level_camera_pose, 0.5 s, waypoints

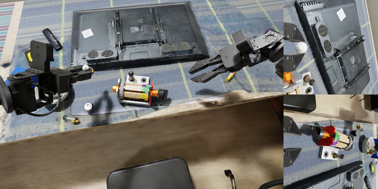R 212 549 316, -72 70 -6, -8 0 100, 28. L -217 513 315, 25 72 65, 95 -4 -32, 24. Camera 691, 0 92 39, 100 0 0
R553637329428570494492500600028 L446628329525572565595496468024

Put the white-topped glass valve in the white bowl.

R553637329428570494492500600029 L398630321547551572584499446000
